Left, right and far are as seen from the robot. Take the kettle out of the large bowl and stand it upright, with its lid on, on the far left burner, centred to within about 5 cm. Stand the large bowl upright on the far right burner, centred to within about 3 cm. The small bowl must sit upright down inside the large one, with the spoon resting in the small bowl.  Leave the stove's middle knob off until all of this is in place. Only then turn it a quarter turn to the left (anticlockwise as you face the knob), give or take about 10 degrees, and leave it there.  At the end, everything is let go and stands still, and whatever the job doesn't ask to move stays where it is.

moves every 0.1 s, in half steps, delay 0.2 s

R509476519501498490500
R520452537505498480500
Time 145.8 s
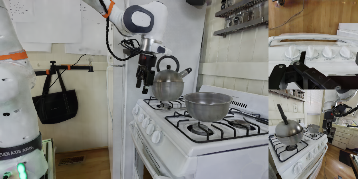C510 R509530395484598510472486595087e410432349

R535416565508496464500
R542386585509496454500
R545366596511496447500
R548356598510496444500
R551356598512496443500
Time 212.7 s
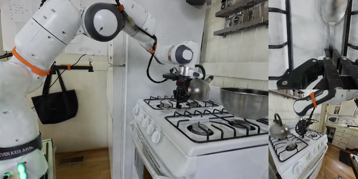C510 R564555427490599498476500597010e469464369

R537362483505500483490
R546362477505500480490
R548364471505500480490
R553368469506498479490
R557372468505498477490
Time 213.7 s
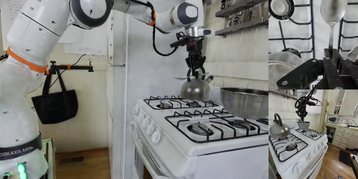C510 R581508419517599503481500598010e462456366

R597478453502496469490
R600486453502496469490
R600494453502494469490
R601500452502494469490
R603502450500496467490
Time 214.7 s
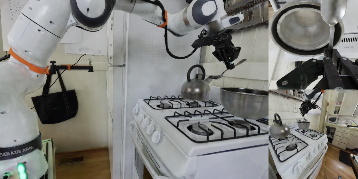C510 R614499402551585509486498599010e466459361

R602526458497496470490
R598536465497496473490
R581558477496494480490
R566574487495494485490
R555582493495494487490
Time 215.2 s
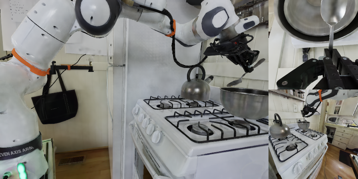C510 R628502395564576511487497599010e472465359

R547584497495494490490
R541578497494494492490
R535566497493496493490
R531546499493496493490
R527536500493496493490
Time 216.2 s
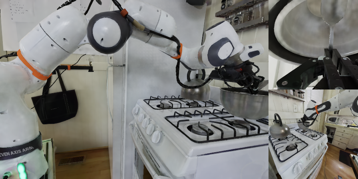C510 R636525394566574511486497599010e479477359

R520518496494496495490
R517518496494496495490
R517520496494496495490
R517516496494496492490
R517512496494496492490
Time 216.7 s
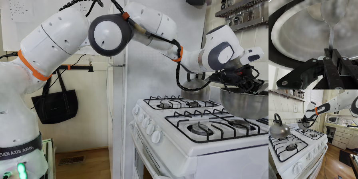C510 R637528394566574512486497599010e480478359

R514510497494496495490
R513508498494496495490
R511506497493496496490
R511506497493496496490
R510506498496498496490
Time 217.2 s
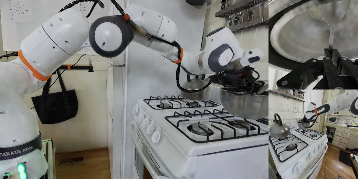C510 R637529394567573512486497599010e480479359

R510506498
R508504500
R506502500
hold
hold
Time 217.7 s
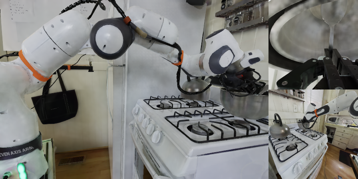C510 R639530394569572511485500599010e481481360

hold
hold
hold
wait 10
R497498500499500501518
R497498500499500501518
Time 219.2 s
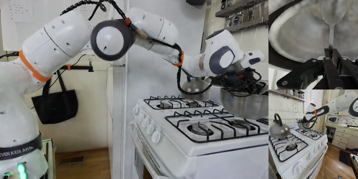C510 R639530394569572511485500599010e481481360

R491482498499500501518
R486468498499500501508
R474438495
R464414494
R436394490500502503500
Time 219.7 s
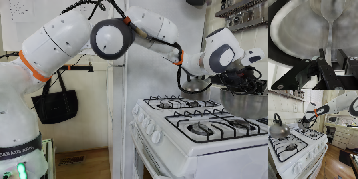C510 R639527394569571510485500599028e480480360

R409384487
R364420473503510503500
R329460462503516503500
R301500453503522500500
R276540449503524503500
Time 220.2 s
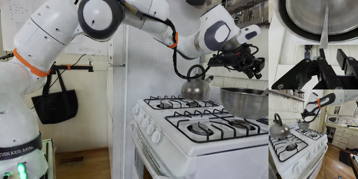C510 R632505392572569509486502599028e471465359

R253592450503524508500
R240636451503524514500
R234662459505520515500
R236654471506516511500
R249616492506508503500
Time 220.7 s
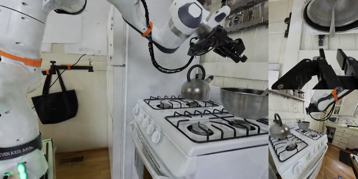C510 R605494384579561496501505600028e445442357

R267572506505504494500
R281554519504498490500
R290554527500496489500
R298562534495492487500
R305566538492492488500
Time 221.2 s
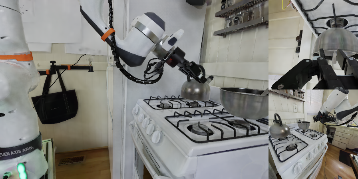C510 R567514381579560490506508600028e420433351

R309568539491490486500
R310568538489490485500
R316570537488486484500
R320574539487484482500
R340592543485476481500
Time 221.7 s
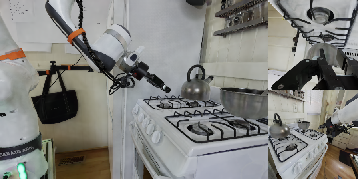C510 R536526388584554491500515599028e400432346

R358608548484468479500
R391628557484460482500
R418642566482454484500
R443644567484452488500
R458646570486454495500
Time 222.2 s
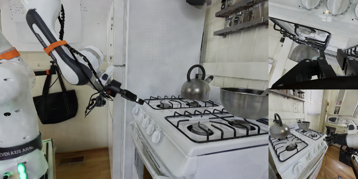C510 R511543397591541501486529595028e393433345

R467632562489462500500
R471616552492470503500
R477582536496482504500
R481556526499488507500
R485536519502494507500
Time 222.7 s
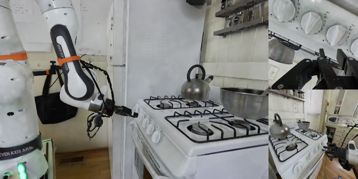C510 R506562406592534519467541585028e411432357

R486524512502496507500
R485520511503496506500
R483520506503496506500
R485518505503496506500
R489514500
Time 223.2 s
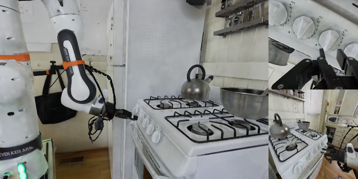C510 R505565409591535522464541584028e416433361

R493508496
R497504494
R498500493
R500498494
R501498496
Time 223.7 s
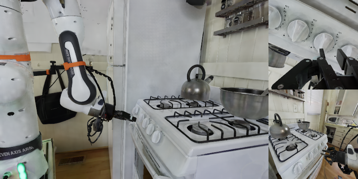C510 R504568410590537524462539584028e417433362

hold
hold
hold
hold
hold
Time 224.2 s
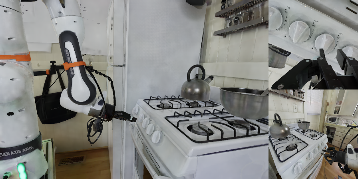C510 R504568409590537523462539584028e417433362

hold
hold
hold
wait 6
R506504500491498498538
R514506502484494496538
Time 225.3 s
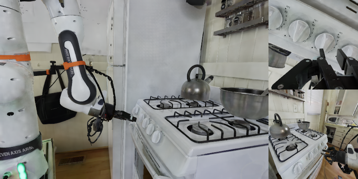C510 R504567409590537523462539584028e417433362

R524508503476490494536
R533512506469490493525
R540516507469490493516
R543522510467490494507
R547530511473492497500
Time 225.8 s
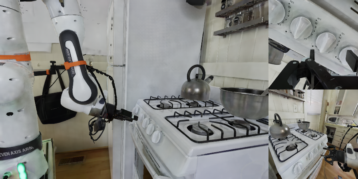C510 R505567409590536524460548578063e418433362

R551534512477494498500
R543532510484496499500
R542532511489498500500
R540532510492500500500
R540530510493500499500
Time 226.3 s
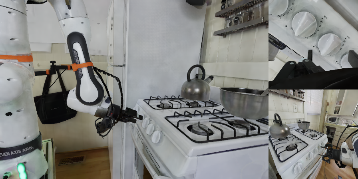C510 R512568410590536524458557570066e423435364

R536528508493500499500
R534526507493500499500
R533524506493500499500
R533524506493500499500
R533524506493500499500
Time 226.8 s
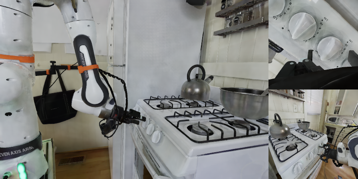C510 R515570412590537524457558570066e427436366

R528522504
R523520505
R519518503
R514518502
R514516502
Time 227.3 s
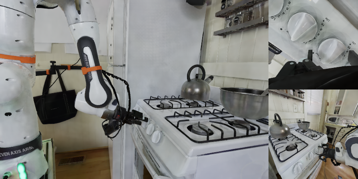C510 R518571412590537524457558569066e430437367

R514516502
R511514502
R509512502
R504506504
hold
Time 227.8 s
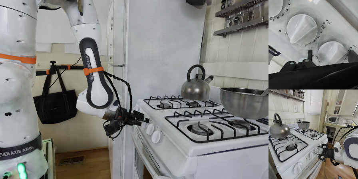C510 R519573412590538523457560568066e431438368

R497496503
R496494502
R497494500
R497496497
R497496497
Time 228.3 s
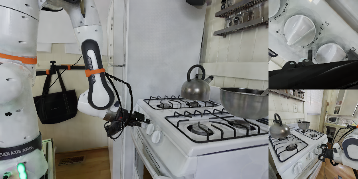C510 R520574413590538523457560567066e433438369

R497496497
R497496497
R497496497
R497496497
R497496497
R497496497
R497496497
R497496497
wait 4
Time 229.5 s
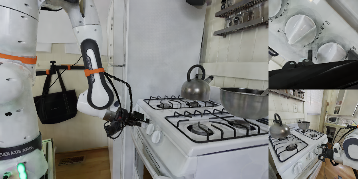C510 R520573412590537523458560567066e432438369

hold
R501502501503502500460
R501502501503502500460
R500502500501502501460
R501502499501502501460
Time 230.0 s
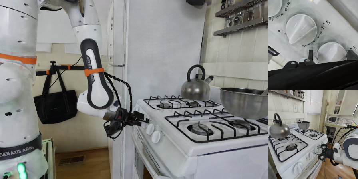C510 R519573412590537523458560567058e432438368

R503500497501502501460
R503500497501502501460
R503500497501502501460
R503500497
R503500497
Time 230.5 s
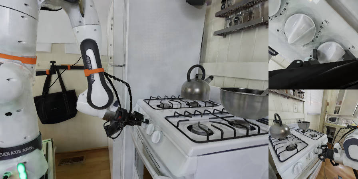C510 R519573413590537523457560567051e432438369

R503500497
R503500497
R503500497484496496490
R503500497469488493490
R503500497431474483490
R503500497401460474490
R503500497378452470490
R503500497366446466490
R503502497361444465490
R503502497360444463490
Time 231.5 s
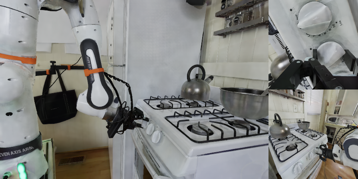C510 R519573413590537523458587525051e432438369

R503502497376450470490
R503502497391456473490
R503502497420468481490
R503502497441478487490
R503502497464486492490
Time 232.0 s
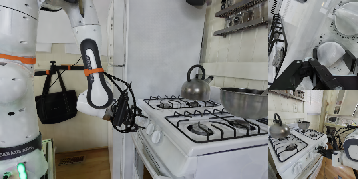C510 R519573413590537523480583448051e432438369

R503504497477492495490
R503504497483494498490
R503504497486496498490
R503504497487496499490
R503504497490498499490
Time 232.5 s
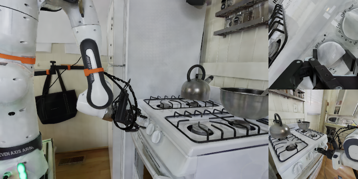C510 R519573413590537523487574434051e431438369

R503504497494498500490
R503504497
R503504497
R503504497
R503504497499500501517
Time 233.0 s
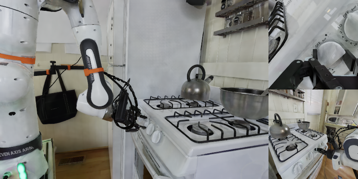C510 R519573413590537523489571431051e431438370

R501502499499500501517
R500502497501500501517
R499500501501500501511
R479492508
R462484509
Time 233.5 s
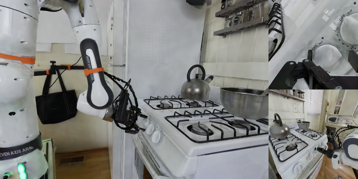C510 R520573411590538521487570430067e431438369

R432472503
R405462497
R399456494503494497500
R405450494503494494500
R432458497503494494500
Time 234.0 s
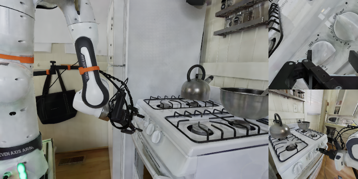C510 R514573409590540519485570430068e427436367

R455466502503494494500
R472476507503494494500
R481484509501494496500
R484488512503494497500
R484490515503494497500
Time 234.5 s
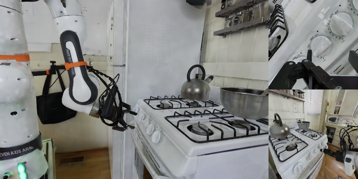C510 R506568407590539520485570430068e418433361

R486490512503494497500
R490492507
R494494503
R499496501
hold
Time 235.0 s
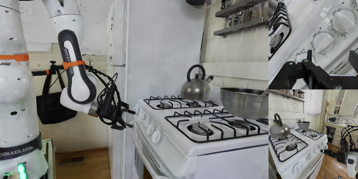C510 R504567408590538522487570430068e417433361

hold
hold
hold
hold
hold
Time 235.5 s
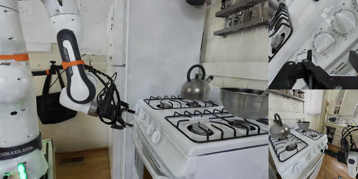C510 R504566408590537522488571430068e416433360

hold
hold
R501504501
R503504500
R503504500
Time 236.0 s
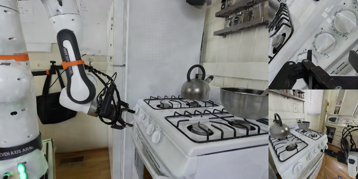C510 R504566408590537523489571431068e416433360

R501504499
R501504499
hold
hold
hold
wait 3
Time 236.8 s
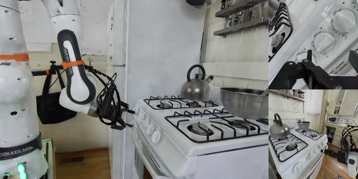C510 R504567408590537523488571431068e416433361

hold
hold
hold
hold
hold
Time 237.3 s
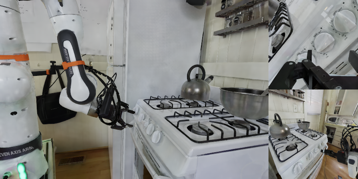C510 R504567408590537523488571431068e416433361

hold
hold
hold
hold
